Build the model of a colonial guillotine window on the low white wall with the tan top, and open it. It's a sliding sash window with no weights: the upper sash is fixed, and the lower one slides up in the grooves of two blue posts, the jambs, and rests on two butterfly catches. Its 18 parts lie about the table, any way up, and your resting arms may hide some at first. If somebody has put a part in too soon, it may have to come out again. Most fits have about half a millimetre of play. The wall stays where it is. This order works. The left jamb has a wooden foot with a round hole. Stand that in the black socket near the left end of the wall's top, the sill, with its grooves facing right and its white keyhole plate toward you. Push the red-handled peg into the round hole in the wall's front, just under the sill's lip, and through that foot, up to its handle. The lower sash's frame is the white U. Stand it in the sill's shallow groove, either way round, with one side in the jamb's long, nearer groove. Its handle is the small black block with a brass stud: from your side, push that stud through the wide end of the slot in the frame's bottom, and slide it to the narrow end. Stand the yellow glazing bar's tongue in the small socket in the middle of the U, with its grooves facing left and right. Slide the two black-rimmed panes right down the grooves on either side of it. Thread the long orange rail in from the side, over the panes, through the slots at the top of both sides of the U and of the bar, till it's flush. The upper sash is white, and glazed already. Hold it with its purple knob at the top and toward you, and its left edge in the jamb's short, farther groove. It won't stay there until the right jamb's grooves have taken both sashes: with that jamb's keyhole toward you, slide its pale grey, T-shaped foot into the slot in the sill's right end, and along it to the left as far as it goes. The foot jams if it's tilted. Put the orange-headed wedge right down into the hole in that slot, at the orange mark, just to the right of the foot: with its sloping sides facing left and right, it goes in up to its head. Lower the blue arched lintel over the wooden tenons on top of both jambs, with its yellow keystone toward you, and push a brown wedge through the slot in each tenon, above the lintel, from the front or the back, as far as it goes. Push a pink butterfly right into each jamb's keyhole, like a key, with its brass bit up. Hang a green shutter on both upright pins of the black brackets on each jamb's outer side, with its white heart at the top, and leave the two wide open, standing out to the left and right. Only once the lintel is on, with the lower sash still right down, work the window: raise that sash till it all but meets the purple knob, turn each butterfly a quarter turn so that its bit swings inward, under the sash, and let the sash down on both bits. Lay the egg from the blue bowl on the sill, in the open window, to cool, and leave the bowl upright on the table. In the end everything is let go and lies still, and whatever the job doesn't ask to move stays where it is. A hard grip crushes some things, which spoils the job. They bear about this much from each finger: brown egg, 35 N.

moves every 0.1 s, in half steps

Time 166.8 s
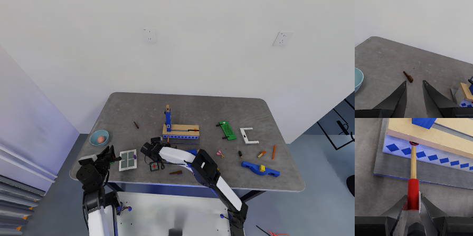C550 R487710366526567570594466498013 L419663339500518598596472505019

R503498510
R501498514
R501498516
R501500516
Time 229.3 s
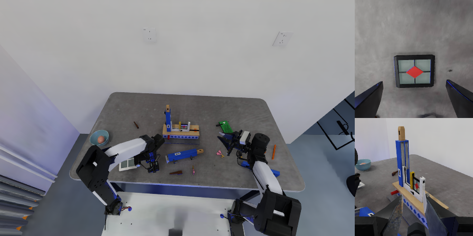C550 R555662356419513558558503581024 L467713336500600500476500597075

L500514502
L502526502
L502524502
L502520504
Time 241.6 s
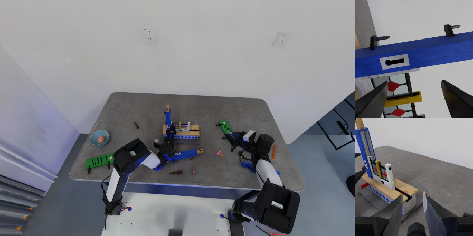C550 R570668364436520574576508564024 L494684383514494599514401492063

R561530525490526499500 L477468473513516525500
R557530521490524499500 L477470477513514523500
R559528519490524497500 L479468477513514523500
R565528519490526497500 L477468473513516525500
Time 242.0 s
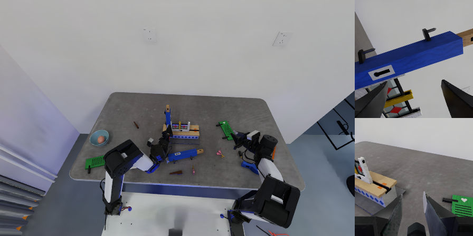C550 R581674368449526582586511550024 L488678378525489596527405482063

R559530515490524497500 L479470477513514521500
R561530511490524497500 L479472477513514521500
R567532510490526497500 L477470473515516525500
R563532509490526497500 L479470477513514523500
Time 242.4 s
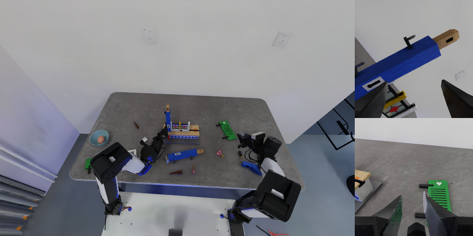C550 R593680370463533587593512535024 L483672374535485592537412471063

R562532505488526497500 L481472475513514523500
R568532500488526497500 L479474473511516525500
R564532499488524497500 L479476477511514523500
R562534495488524497500 L481478477511516525500
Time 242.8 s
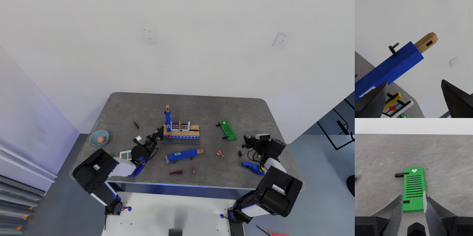C550 R605685370478540589597513518024 L478666369545483588546421461063

R566536493488524497500 L479480475511516527500
R564534493488524497500 L481482477511516523500
R563534489488524497500 L481490483511516523500
R565534485488524497500 L479492487511516525500
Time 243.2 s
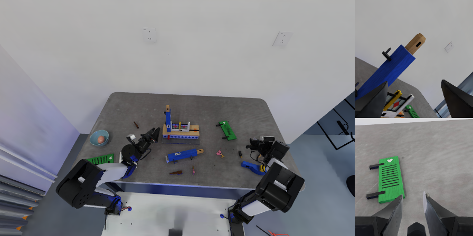C550 R616691368492547588599512502024 L473662366556484582553431450063

R561534483488524497500 L481492489511514523500
R561536481488524497500 L484496493511516523500
R565536477486524497500 L480502497511516525500
R563534475488524499500 L482500497511516523500
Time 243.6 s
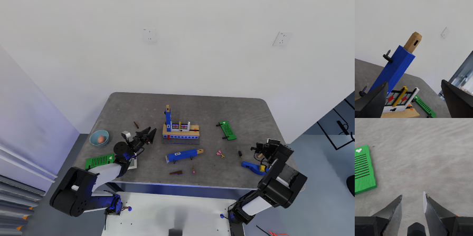C550 R627697364505554584599510488024 L469662365564487576557442442063

R561534473488524499500 L482498497513516523500
R560536469486524499500 L480498499513518523500
R558534469486522497500 L480498499513516523500
R556536463486524497500 L480500499511516523500
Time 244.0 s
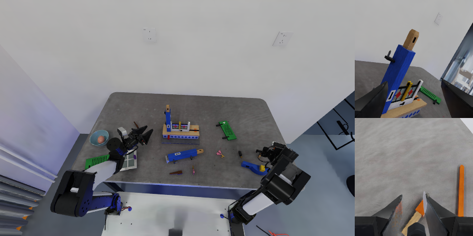C550 R639704357520561577595507470024 L464662365573492568559457431063

R556538459486524499500 L478502499511516523500
R554536461486524499500 L480500499511516523500
R552534459486522499500 L480502499513516523500
R546532460486520499500 L480502499511516523500
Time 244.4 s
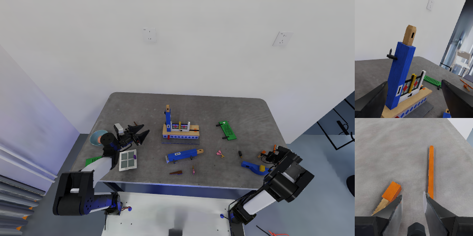C550 R649710350531567567590503456024 L459662366580499560557471423063

R536528464488518501500 L480502499511514519500
R525520475492512498500 L488502499507510514500
R513512487496506500500 L484502501509512518500
R506506496 L478500503511514521500
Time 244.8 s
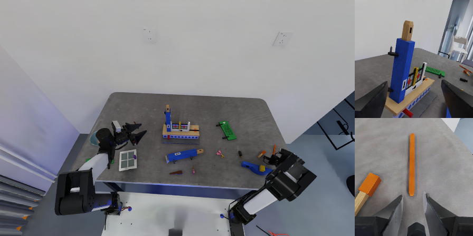C550 R653713345535570562586501450024 L456662366584505554554482417063

R502504498 L478502501511514521500
L488504499505508514500
L490502497505508510500
L488498497507508510500
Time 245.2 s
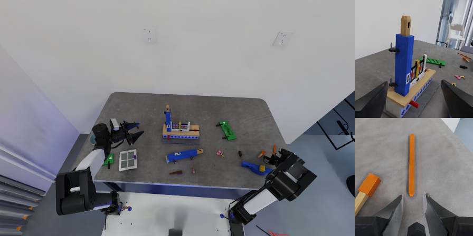C550 R653713346535570562586501450024 L453663366586510549550490414063

L486496497509510512500
L488498497507510512500
L488498495507510512500
L492500494504508508500
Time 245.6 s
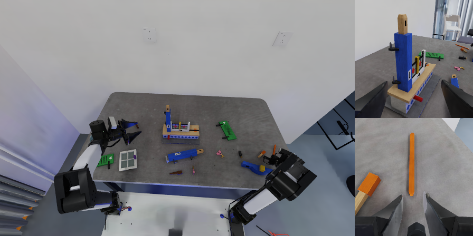C550 R653713345535570562586501450024 L450662366588514545545499411063

L496500494502504504500
hold
L500496498
L500494500
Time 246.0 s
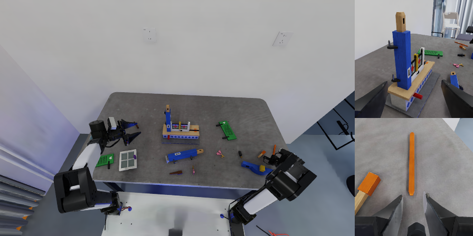C550 R653713345535570562586501450024 L450663366589515544544500410063

L502494500
L502496500
hold
hold
R502500506486500507500
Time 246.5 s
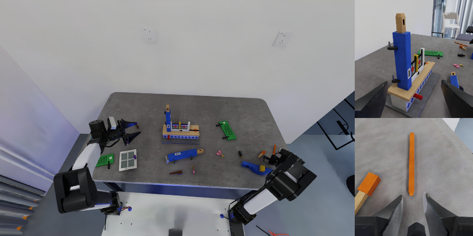C550 R653713346535571561586501450024 L450662366589515544544500410063

R507500510473500515500
R504502508465500520500
R496508502463500524500
R492508500461500524500
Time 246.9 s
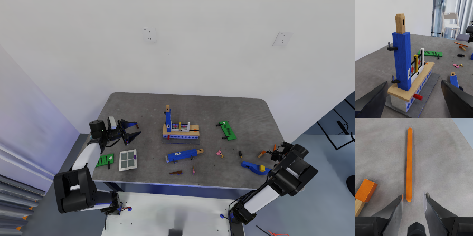C550 R656712349527585546586500449024 L450662366589515544544500410063

R492506500461500524500
R492504498461500524500
R492504496463500524500
R492504496463500524500
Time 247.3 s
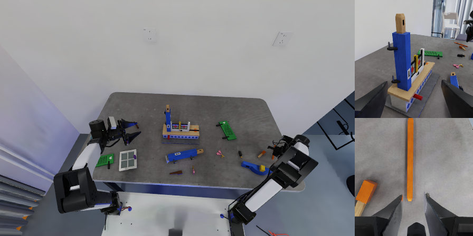C550 R657712350516594529586501449024 L450662366589515544544500410063

R492502498461500524500
R490502497461500524500
R488500493461500524500
R485502489473502517500
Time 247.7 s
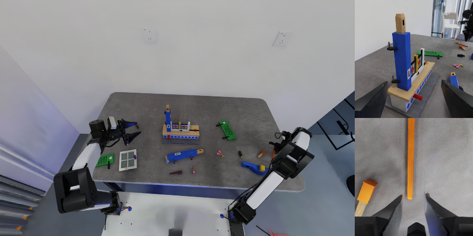C550 R658712352503600506587500450024 L450662366589515544544500410063

R485502487484502509500
R489500491494502504500
R496500496
R496500496
R496500496
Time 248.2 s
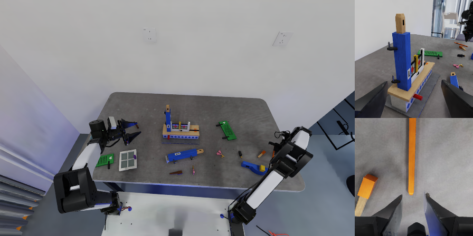C550 R657712351501600502587500450024 L450662366589515544544500410063

R496500498
hold
hold
hold
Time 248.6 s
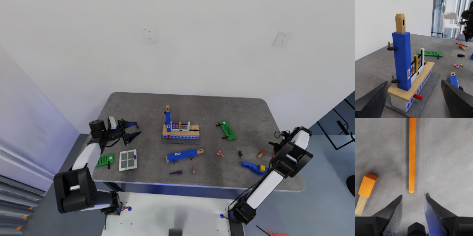C550 R656712351500600501586500450024 L450662366589515544544500410063

R498516500
R500528500
R500526502
R502522504
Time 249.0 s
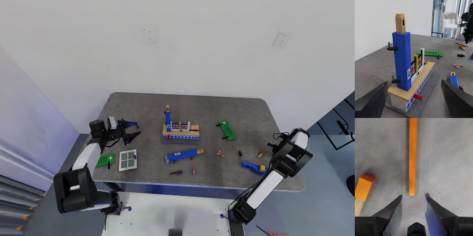C550 R656715350499600500586501449024 L450662366589515544544500410063

R500520504
R500522502
R500520502
R500512502
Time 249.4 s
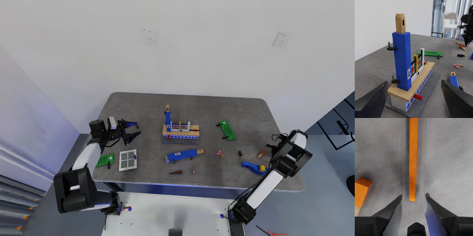C550 R656719351500600501586501449024 L450662366589515544544500410063

R500512502
R500516502
R500518502
R500512502
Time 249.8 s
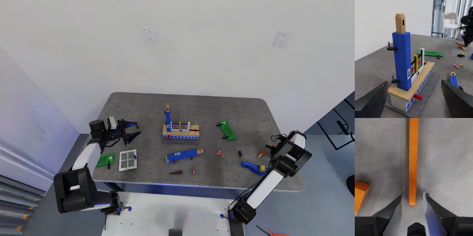C550 R656721351500600501586501449024 L450662366589515544544500410063

R500506502
R500502502500500500477
R500502500500500500477
R500502500500500500489
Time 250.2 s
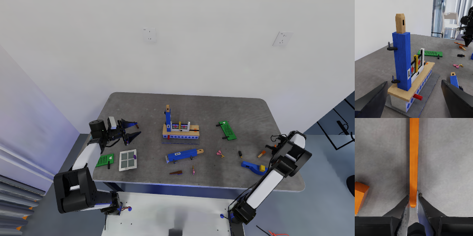C550 R656721351500600501586500449008 L450662366589515544544500410063

R500502500500500500494
R500502500500500500494
R500502500500500500494
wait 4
R498480500
R498458500
R480450509505490490494
R461450516511480481494
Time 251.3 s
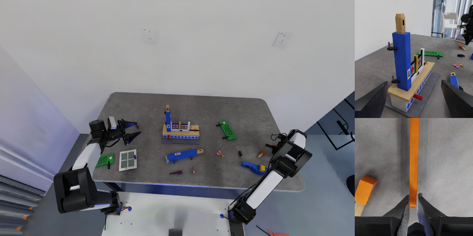C550 R653717351502600502588499452008 L450662366589515544544500410063

R449460529515474473494
R452468531516472469494
R454470531518472467494
R456468530518472467494
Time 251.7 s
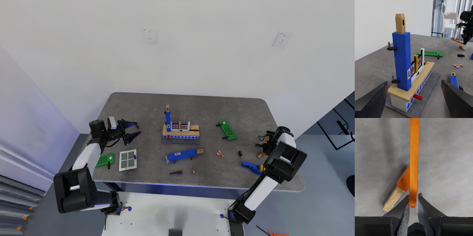C550 R641713355517598513594487467008 L450662366589515544544500410063

R458468532518474467494
R456468532518474469494
R454468531520472469494
R454466531520472469494
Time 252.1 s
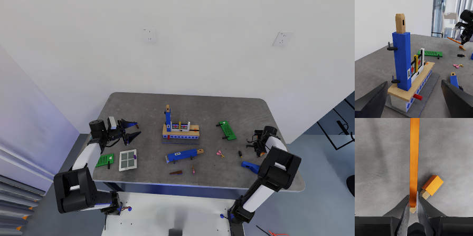C550 R630710360531591527595473483008 L450662366589515544544500410063

R454466533520474467494
R452464535520474467494
R452464533520474467493
R452462533520474469493
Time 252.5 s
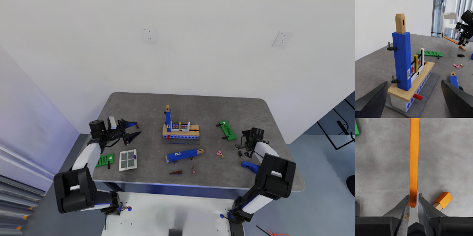C550 R619706364540581542590457496008 L450662366589515544544500410063

R452462533520474469493
R450462533520474469493
R450462533520474469493
R450460533522474469493
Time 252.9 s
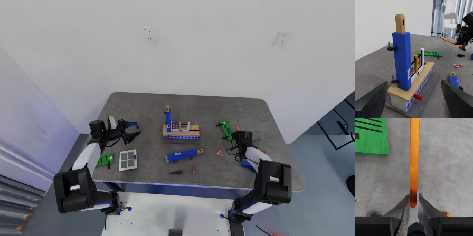C550 R608703369544569557581442507008 L450662366589515544544500410063

R450458531522474469493
R448458531522474469493
R448458531522476469493
R446458531522476469493
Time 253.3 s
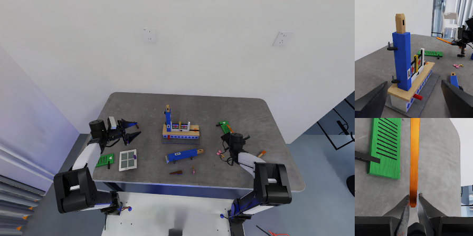C550 R596699374544554572567427514008 L450662366589515544544500410063

R446458531522476471493
R445460529522474471493
R445460529522474471493
R443460529520474471493
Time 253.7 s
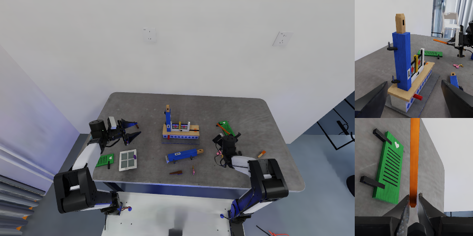C550 R586696378539540583552416516008 L450662366589515544544500410063

R441458527522476471493
R441460525522476471493
R443460525522474471493
R443458525522474471493
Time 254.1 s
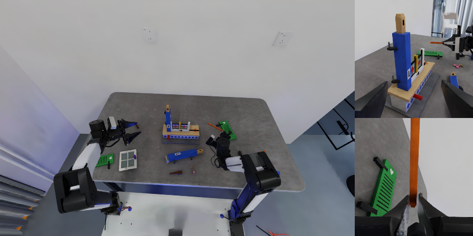C550 R575692382530525592533407514008 L450662366589515544544500410063

R439460525520474471493
R435460525520472471493
R439462523521474473493
R447464519519478477493
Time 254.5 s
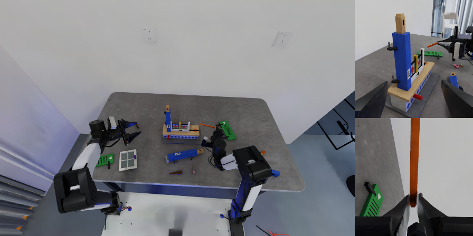C550 R562688387514510598512401508008 L450662366589515544544500410063

R457468516515482481493
R474474509511490489493
R480480507510494493493
R478482505508494496493
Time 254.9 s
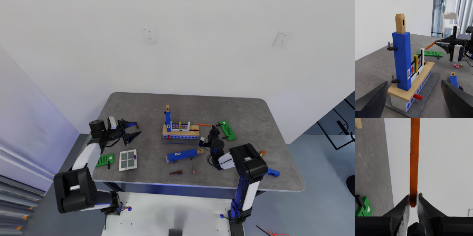C550 R557686389508504600505400504008 L450662366589515544544500410063

R478482505508494496493
R482484505506496496493
R484484505506496496493
R484484505506496496493
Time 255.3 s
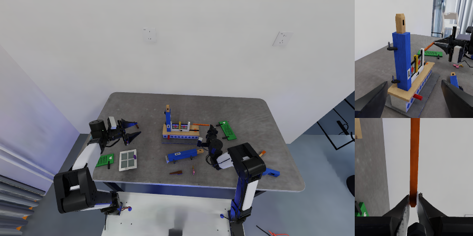C550 R554685389505502600501400502008 L450662366589515544544500410063

R482486505506496498493
R484486505506498498493
R492486504
R498486502
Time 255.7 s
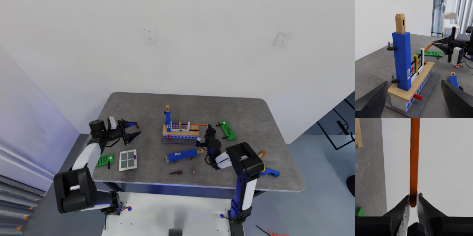C550 R551685390503501600500400501008 L450662366589515544544500410063

R500488502
R500488502
R500488502
R500488502
R502490500
R502492500
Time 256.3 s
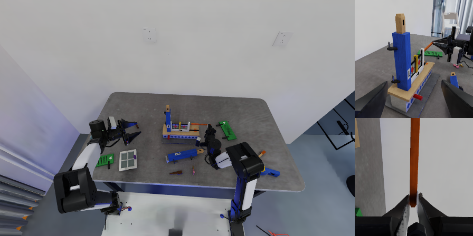C550 R551684390503500600500400500008 L450662366589515544544500410063

R500494500
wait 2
R498498500
R496498500498500500493
R492498498
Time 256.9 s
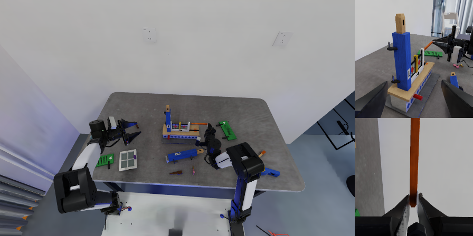C550 R550683390503500600500400500008 L450662366589515544544500410063

R490502501
R488506501
R488506501
R484506501
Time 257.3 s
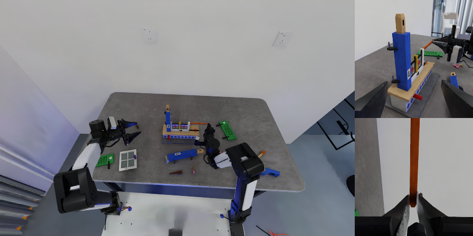C550 R549682390505499600500400499008 L450662366589515544544500410063

R482508501
R484510501
R486510501498494498493
R486510501498494498493
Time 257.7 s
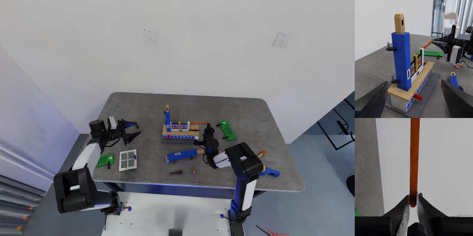C550 R549682390507499600500400499008 L450662366589515544544500410063

R484510499498492498493
R486510499496492498493
R486510499496492498493
R484510499496492498493
R486508499498494500493
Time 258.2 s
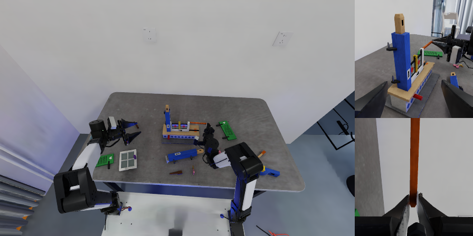C550 R549682390507499600500400499008 L450662366589515544544500410063

R486508499498494500493
R486506499498494500493
R488504501498494498493
R488504501498494498493
R488504499498494498493
R488502499
R488502501
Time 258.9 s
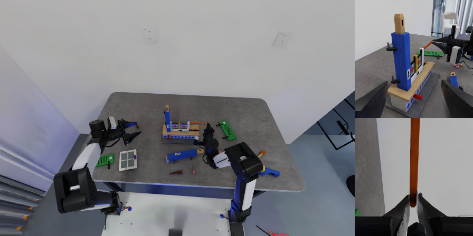C550 R549683390507499600501400499008 L450662366589515544544500410063

R488502501
R490500501
R490500499
R490500499
R490500501
